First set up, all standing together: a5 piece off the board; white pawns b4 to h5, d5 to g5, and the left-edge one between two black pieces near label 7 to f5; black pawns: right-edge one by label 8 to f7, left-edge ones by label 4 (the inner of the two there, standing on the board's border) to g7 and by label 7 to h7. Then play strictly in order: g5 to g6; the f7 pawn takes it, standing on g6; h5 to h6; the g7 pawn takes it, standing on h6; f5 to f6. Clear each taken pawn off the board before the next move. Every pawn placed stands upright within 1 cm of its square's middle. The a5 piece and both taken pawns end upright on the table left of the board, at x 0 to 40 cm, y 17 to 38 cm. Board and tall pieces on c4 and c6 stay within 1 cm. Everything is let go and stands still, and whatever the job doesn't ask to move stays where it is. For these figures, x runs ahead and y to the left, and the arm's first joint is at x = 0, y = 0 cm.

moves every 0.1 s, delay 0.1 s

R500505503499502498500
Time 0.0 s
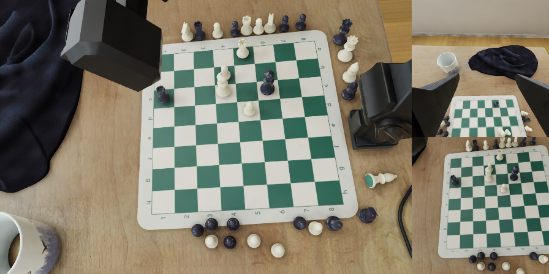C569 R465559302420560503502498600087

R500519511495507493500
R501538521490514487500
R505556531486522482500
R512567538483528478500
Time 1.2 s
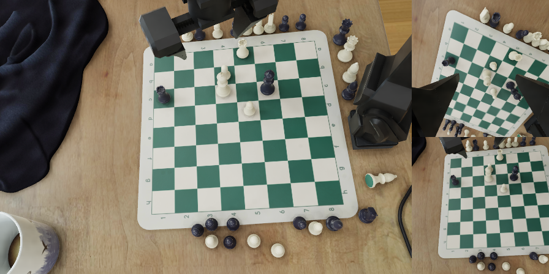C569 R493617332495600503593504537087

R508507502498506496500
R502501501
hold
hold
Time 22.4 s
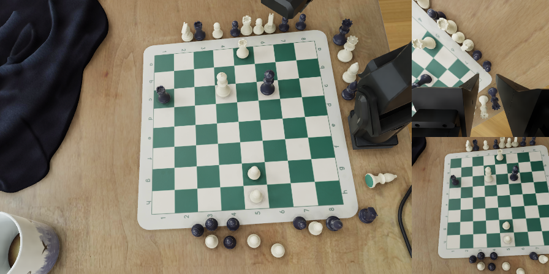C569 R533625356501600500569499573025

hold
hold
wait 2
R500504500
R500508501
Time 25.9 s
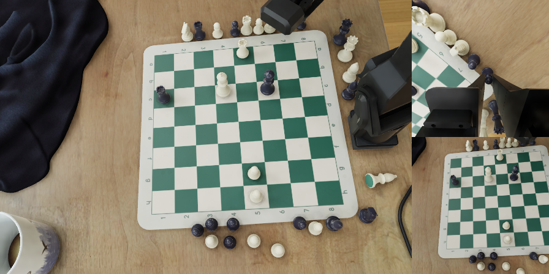C569 R533635357501600501569499573009

R500487500
R500493500
R499498501
hold
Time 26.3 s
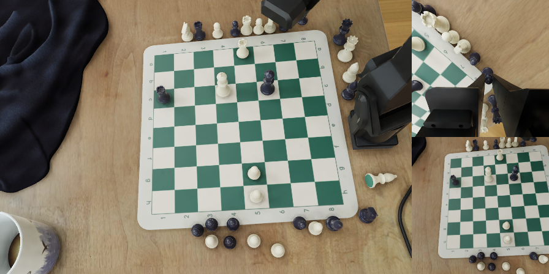C569 R533632357501600500569499573009

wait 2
R497498493500498500492
R490495474500491500492
R485494450500483500492
R488496436499479500492
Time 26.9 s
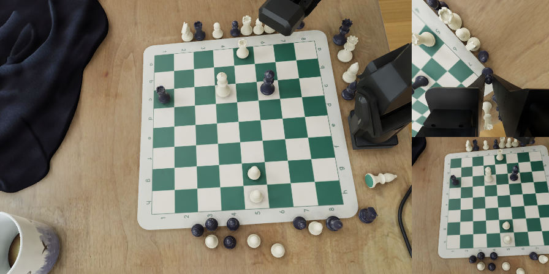C569 R529630348500600502560499580009

R495500434499477499492
R502503446500480500492
R504503466500487500492
R503502486500495500492
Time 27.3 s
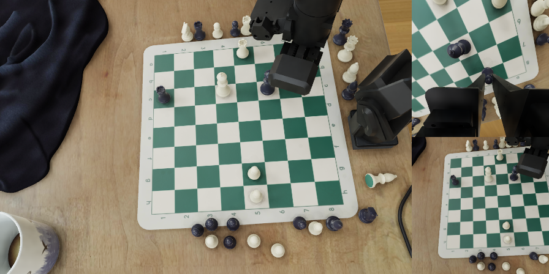C569 R529630328501600500538499592009

R501500497
hold
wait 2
R498500499
R496500494500498500492
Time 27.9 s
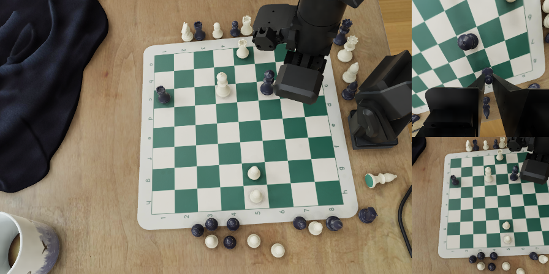C569 R529630325501600501536499593009

R493501488500495500492
R491502482500493500492
R490502476500492500492
R490502472500491500492
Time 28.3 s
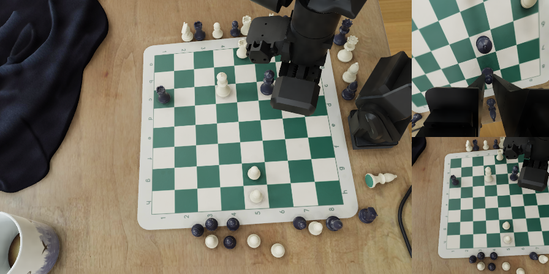C569 R526630319500600501527499596009

R492503469499490500492
R495503467499489500492
R498503467499489500492
R501503468500489499492
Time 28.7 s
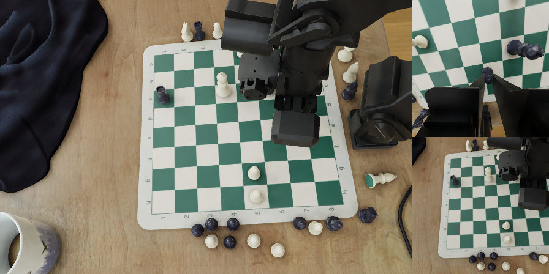C569 R523631308500600501515499599009

R503503471500490499492
R505502474500491500492
R507502480500493500492
R506502485500494500492
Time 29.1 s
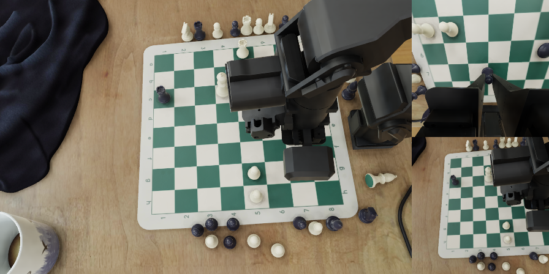C569 R525632296500600501500499600009

R504502492500497500492
R502501497
hold
hold
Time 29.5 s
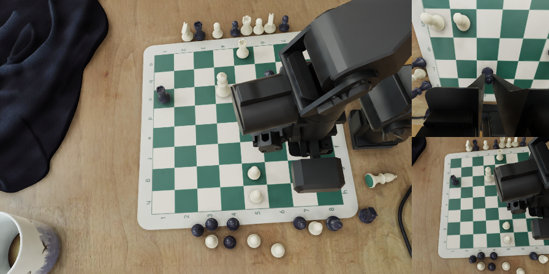C569 R526632294500600501498499600009

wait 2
R500502500
R500504500
R501505500
R500505499
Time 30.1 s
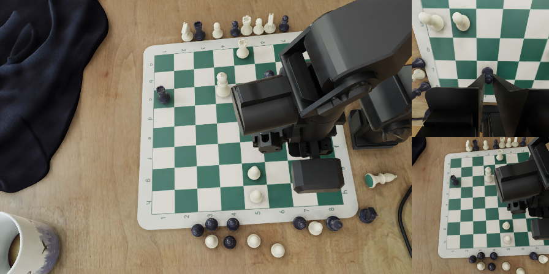C569 R526633294499600501498499600009

R501505499
R501505500
R501503500
hold
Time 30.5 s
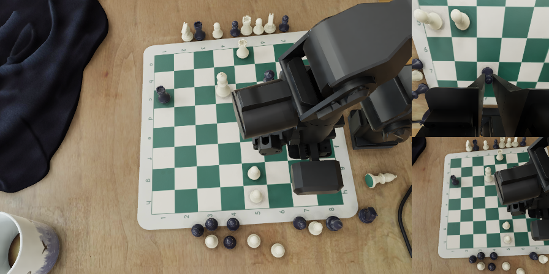C569 R526635294499600501498499600009

hold
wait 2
R500500500500500499521
R500499500500500499521
R501494500500500499518
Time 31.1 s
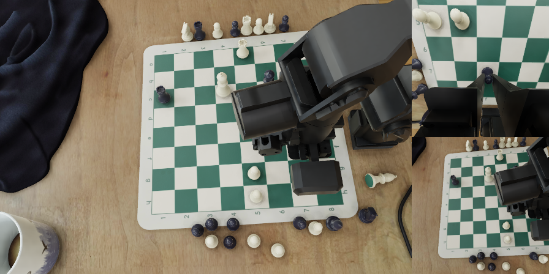C569 R526635294500600501498499600031

R500488500
R500485500
R500487500
R500493500
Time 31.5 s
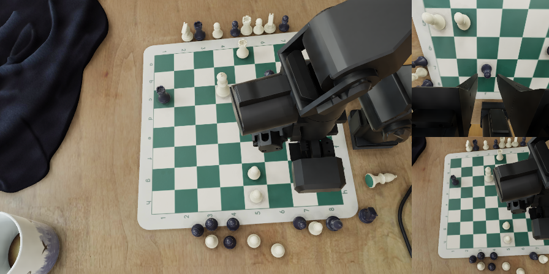C569 R526631294501600501498499600029

R500497500
hold
hold
hold
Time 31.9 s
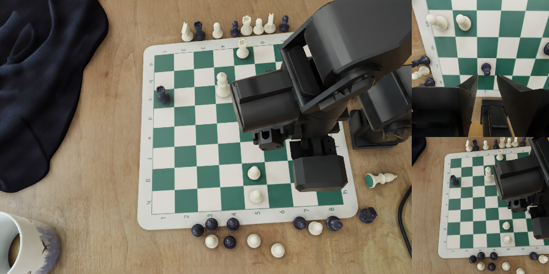C569 R526630294501600501498499600029

hold
R498500501
R492498505
R485495510
R478494515
R474494523
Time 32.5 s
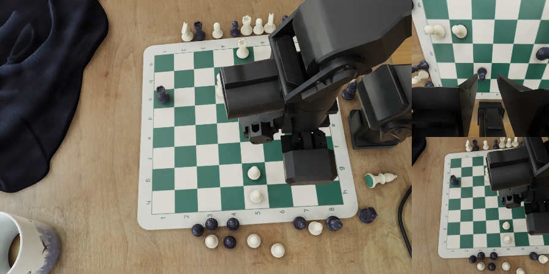C569 R521628298501600501498499600029

R471494531501500501500
R471495539
R472497546
R477499552
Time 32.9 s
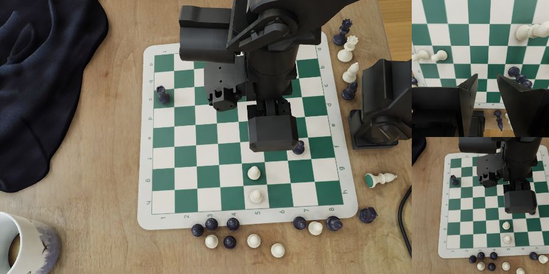C569 R511626310500600501498499600029

R483502555
R489504556
R495505553501499500500
R499505546
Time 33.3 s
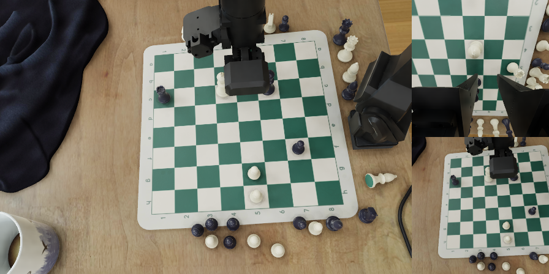C569 R505627331500600501498499600029

R502504535
R502503521
R501501508
hold
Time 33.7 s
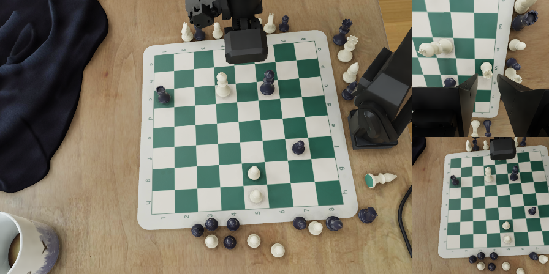C569 R505629343500600501497499600029

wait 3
R500503500
R500504500
R500505499
R500505499
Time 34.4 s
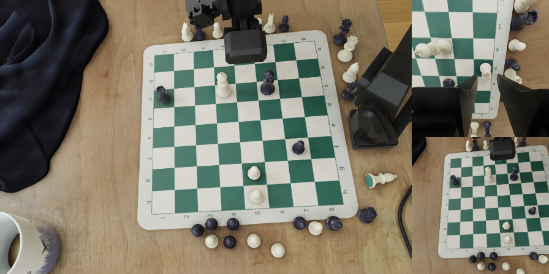C569 R505630343500600501497499600029

R500505500
R500505499
R500505500
R500505500
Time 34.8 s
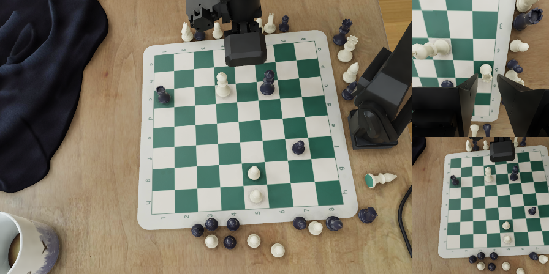C569 R505632343500600501497499600029

R500505499
R500505499
R500505500
R500503500
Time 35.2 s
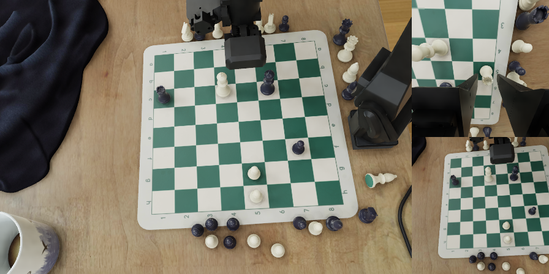C569 R505634343500600501497499600029

R501502499
hold
hold
hold
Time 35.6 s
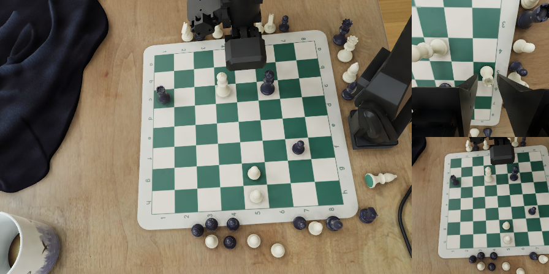C569 R505634343500600501497499600029

hold
R500500500500500500471
R500500500500500500471
R500500500500500500486
R500500500500500500488
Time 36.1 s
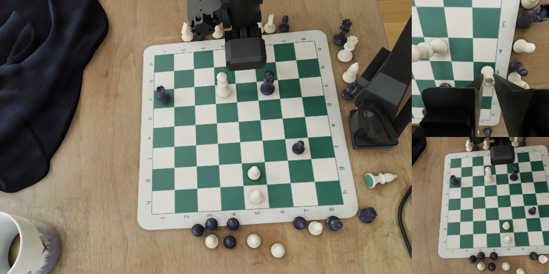C569 R505634343500600501497499600013

R500500500500500500488
R500500500500500499488
R500494500
R500487500
R500485500
R501485500
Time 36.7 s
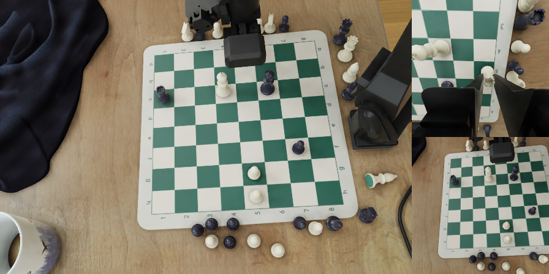C569 R505630343501600500497500600013

R501485500
R500488500
R500488500
R500487500
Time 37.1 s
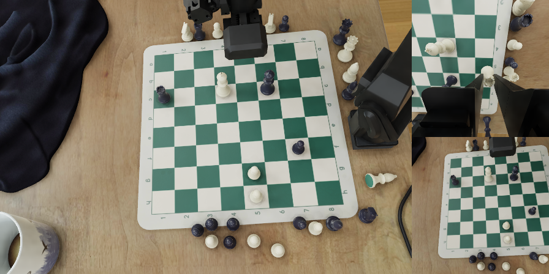C569 R505625343501600500497500600013

R501485500
R501485500
R500484500
R500488500
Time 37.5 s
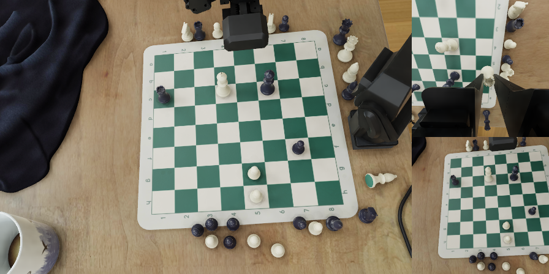C569 R505620343501600500497500600013

R500494500
hold
hold
hold
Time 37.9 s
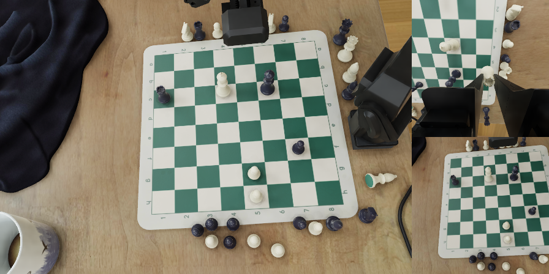C569 R505618343501600500497500600013

R498500499
R492500494
R484501487500500501490
R476501480
R470501472
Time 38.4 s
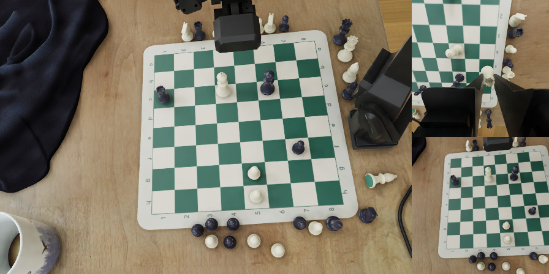C569 R499618339500600501497499600013

R466501464
R464502454
R464503446
R467503438499501500490
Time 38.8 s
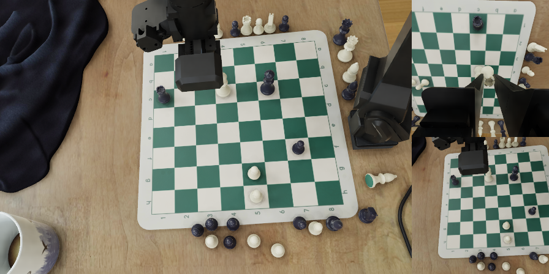C569 R487618324500600501497499600013

R472504430
R478504424
R485505421499500500490
R493506418
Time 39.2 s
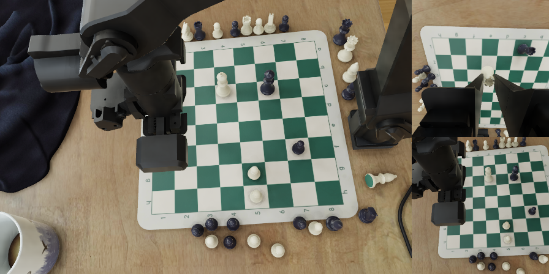C569 R476620296500600501497499600013

R501506419
R509506423
R515506429499501500490
R519506436
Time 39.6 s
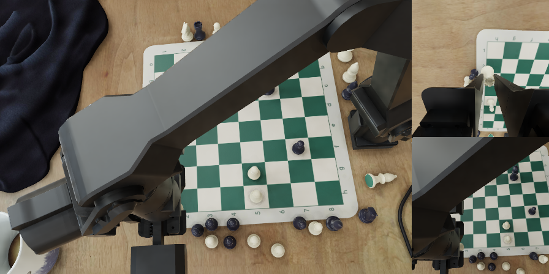C569 R477622265500600501497499600013

R521505445
R520504457
R516503469
R510502482
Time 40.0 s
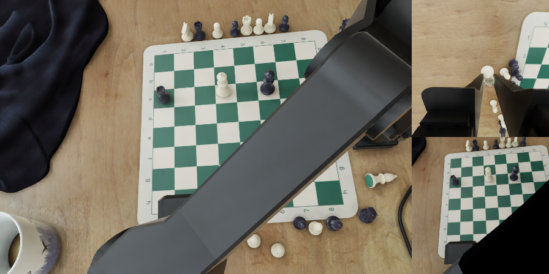C569 R485624244500600501497499600013

R504501493
hold
hold
hold
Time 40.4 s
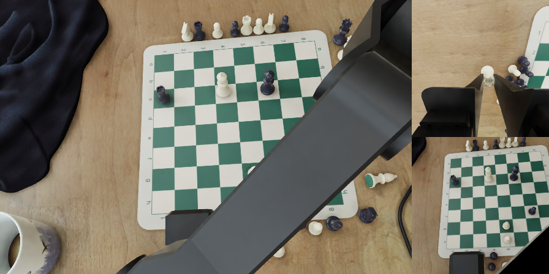C569 R486625241500600501497499600013

hold
R500505500
R500509501
R500510500
R500508500
R500508500
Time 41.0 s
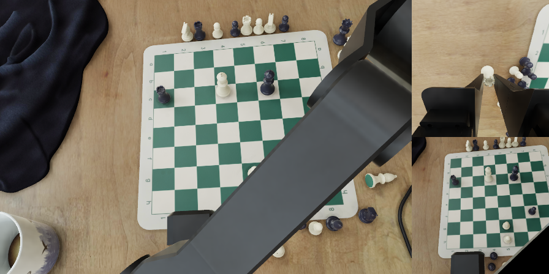C569 R486628241500600501498499600013

R501508500
R501507500
R500506501
R500505501
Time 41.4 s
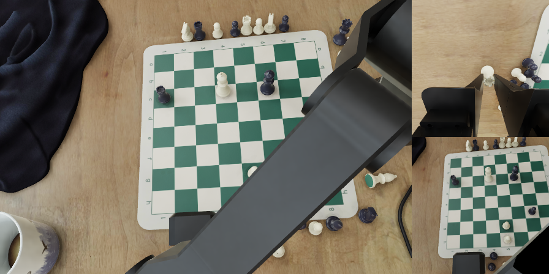C569 R486630241500600501498499600013

R500505500
R500505500
R501505500
R501506500
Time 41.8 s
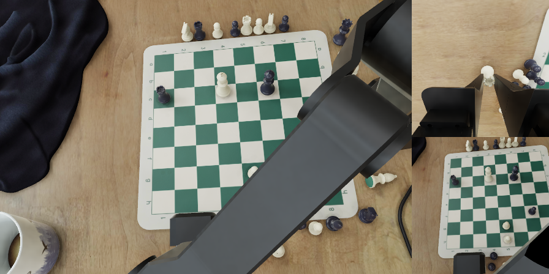C569 R486632241500600501498499600013

R500505501
R500505501
R500505500
R500505500
